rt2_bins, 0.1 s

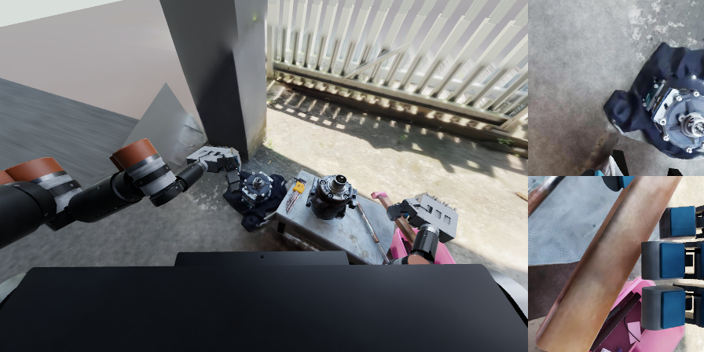R 417 -516 316, 3 10 -99, -20 97 10, 13, tips -103 -65 137, -98 -109 134, -56 -99 109, -31 -113 103. L 520 116 399, -32 -3 -95, 90 31 -31, 110, tips -103 46 145, -138 176 141, -109 192 140, -76 202 139. Base. Camera 129 -2 947, 61 -1 -79, -1 -100 0

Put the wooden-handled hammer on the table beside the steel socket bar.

0 129 130 127 128 128 128 235 128 128 128 128 128 128 128 128 128 128 128 128 128 128 128 128 128 128 57 128 128 128 128 128 128 128 128 128 128 128 128 128 128 128
